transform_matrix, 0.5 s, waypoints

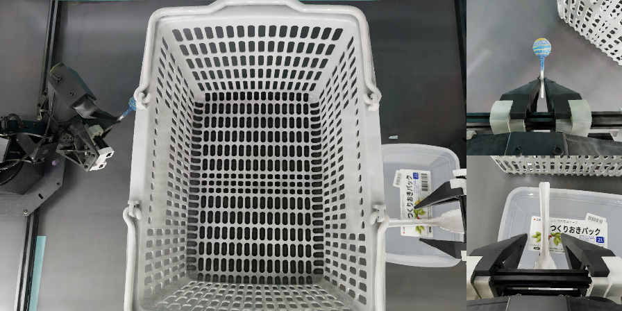R -100 -295 94, -3 70 -72, 100 4 -1, 46. L 70 254 87, 42 -45 -79, -75 -66 -2, 4. Camera -163 -14 793, 24 6 -97, 3 -100 -5
right matrix: -0.024 0.999 -0.034 -0.100 0.716 0.042 0.697 -0.295 0.697 -0.008 -0.717 0.094; gripper: 0.046
left matrix: 0.514 -0.750 0.417 0.070 -0.599 -0.661 -0.452 0.254 0.615 -0.017 -0.789 0.087; gripper: 0.004

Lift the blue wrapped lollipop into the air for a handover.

right matrix: -0.020 1.000 -0.022 -0.097 0.720 0.030 0.693 -0.298 0.694 -0.002 -0.720 0.112
left matrix: 0.429 -0.814 0.392 0.070 -0.613 -0.581 -0.535 0.263 0.663 -0.011 -0.748 0.173; gripper: 0.000
